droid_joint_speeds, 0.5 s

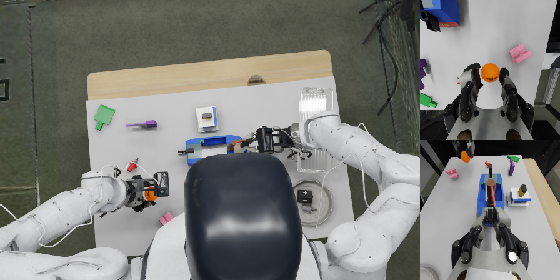R joints -38 -46 -7 -65 -70 -35 -40, 321 -96 100, -2 93 -38, 100 2 0, 11. L joints 57 -26 -10 -107 70 -27 -20, 203 194 82, 0 -46 -89, -100 0 0, 39. Camera 93 29 1625, 16 -1 -99, -9 -100 0

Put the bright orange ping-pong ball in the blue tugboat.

[0.00, 0.00, 0.00, 0.00, 0.00, 0.00, 0.00, 1.00, -0.07, -0.24, -0.04, -0.07, -0.19, 0.03, -0.38, 1.00]
